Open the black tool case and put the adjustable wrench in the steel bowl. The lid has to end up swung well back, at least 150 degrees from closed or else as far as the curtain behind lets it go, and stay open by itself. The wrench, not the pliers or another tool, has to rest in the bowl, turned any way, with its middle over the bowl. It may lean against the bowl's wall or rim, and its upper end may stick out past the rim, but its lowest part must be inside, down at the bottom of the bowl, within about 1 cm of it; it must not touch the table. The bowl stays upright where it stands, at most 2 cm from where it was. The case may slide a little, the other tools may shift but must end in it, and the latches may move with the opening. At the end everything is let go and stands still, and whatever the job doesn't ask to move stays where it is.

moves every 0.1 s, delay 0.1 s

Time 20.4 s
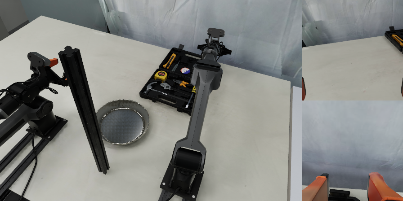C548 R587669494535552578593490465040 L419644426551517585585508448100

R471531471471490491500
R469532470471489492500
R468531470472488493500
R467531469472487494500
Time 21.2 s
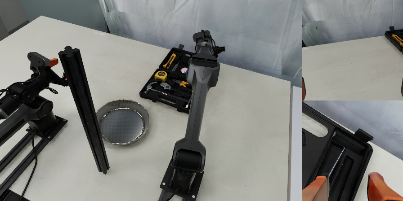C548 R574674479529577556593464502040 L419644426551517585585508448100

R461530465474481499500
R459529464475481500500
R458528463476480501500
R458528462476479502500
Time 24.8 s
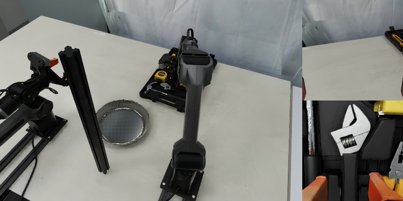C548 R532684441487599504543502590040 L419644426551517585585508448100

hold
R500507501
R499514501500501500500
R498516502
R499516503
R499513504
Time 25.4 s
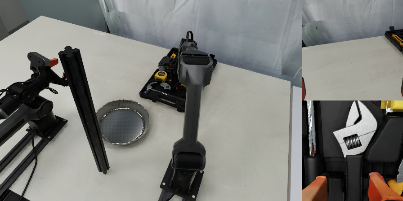C548 R531688439486599502543505590040 L419644426551517585585508448100

R499511504
R499507504
R499507504
R500508504
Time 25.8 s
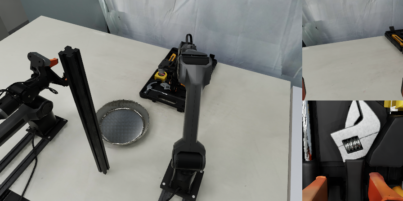C548 R531691439486599502544504590040 L419644426551517585585508448100

R500509504
R500509504
R500507503
R501505502
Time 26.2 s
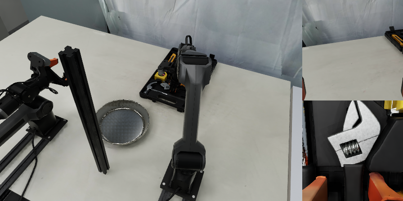C548 R531693440486599503544504590040 L419644426551517585585508448100

R501504502
R501503502
R502503502
R502502501
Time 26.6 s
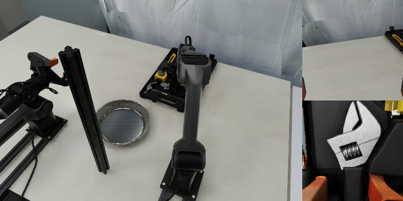C548 R530694440486599503544504590040 L419644426551517585585508448100

R501501501
hold
hold
R501500500500500499461
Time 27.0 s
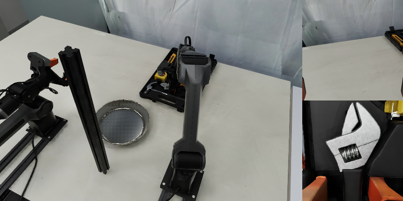C548 R530694440486599503543503590040 L419644426551517585585508448100

R501500500500500499461
R501500500500501499475
R500500499499501500479
R500500499499501500479
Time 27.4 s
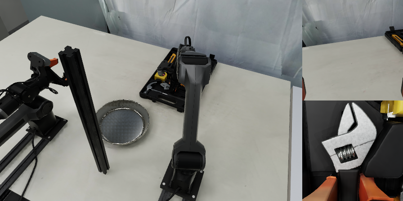C548 R530694441486599504543502590022 L419644426551517585585508448100

R500500499500500500479
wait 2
R499495499500500502490
R498490499501500503490
R497485499503500507490
R497481500505500511490
R493478503506501512490
R488478506506501512490
R482479509506501511490
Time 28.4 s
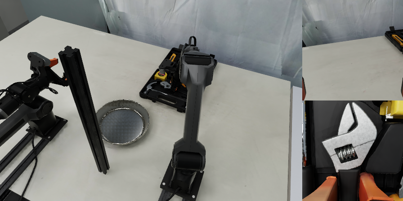C548 R530691441477597507543503590022 L419644426551517585585508448100

R477478512506501510490
R472476515506501508490
R465473519506501507490
R460462515504501504490
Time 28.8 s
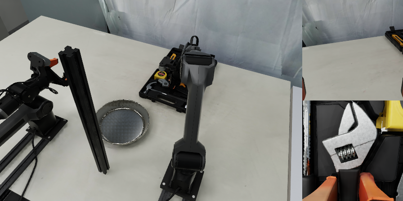C548 R523688444471595510543503590022 L419644426551517585585508448100

R461453508502502501490
R463462493501504499490
R466472481502505499490
R469483474503505499490
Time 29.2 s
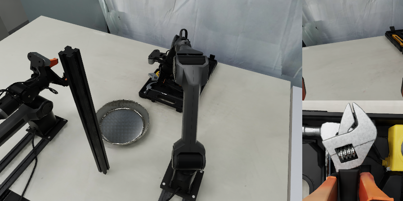C548 R512681441472596508546506589022 L419644426551517585585508448100

R478488483504504500490
R479488485505505500490
R475488484505506500490
R472488479505507499490
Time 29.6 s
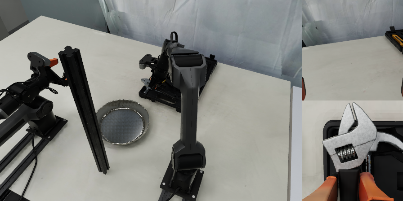C548 R505681431474596507550507586022 L419644426551517585585508448100

R477488486505505500490
R477488485506505500490
R475489483506505500490
R472489479506506500490
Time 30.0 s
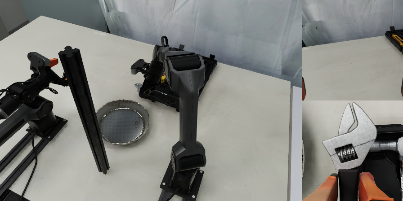C548 R497682422477597508554506584022 L419644426551517585585508448100

R476489486505505501490
R476489485505505501490
R474490483505506501490
R471490478505506500490
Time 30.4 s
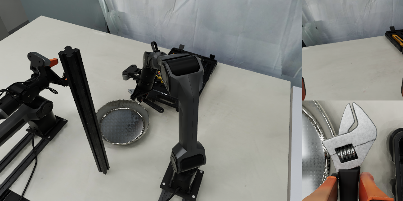C548 R489682412480598509559505581022 L419644426551517585585508448100

R476490485505505501490
R475490485505505501490
R473490483505505502490
R470490480505506502490
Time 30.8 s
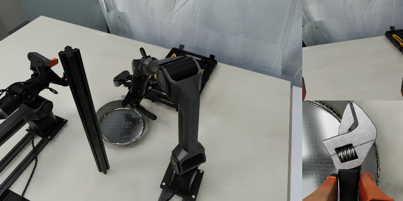C548 R483683405483598510562503578022 L419644426551517585585508448100

R475490485505505502490
R478490489505504502490
R480490491505504503490
R481490493505503503490
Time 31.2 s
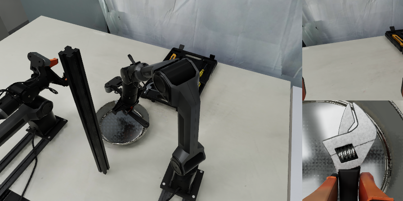C548 R477683397485598510566502575022 L419644426551517585585508448100

R482490494505503503490
R484490496504502503490
R486489498504502504490
R487489500504502504490
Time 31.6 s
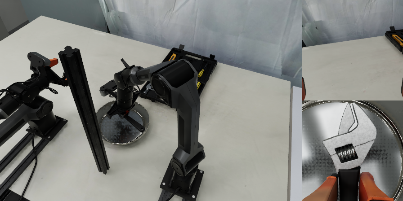C548 R473684393486598511568501574022 L419644426551517585585508448100

R487489500504501504490
R487490500504501503490
R487490500504501503490
R489490502504501504490
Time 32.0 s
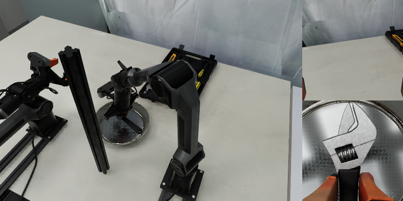C548 R471684391487598511569501573022 L419644426551517585585508448100

R492490504504500504490
R493490505504500504490
R493489506504500504490
R493489506504500504490
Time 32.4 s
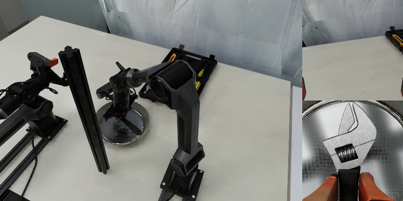C548 R471684391487598511569501572022 L419644426551517585585508448100

R493489506504500504490
R493491505504500503490
R495493504503500502490
R497496503
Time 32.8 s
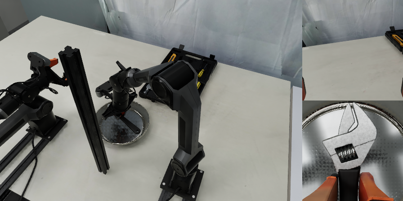C548 R470682392485598514569500572022 L419644426551517585585508448100

R498497502
R498498502
R499499502
hold
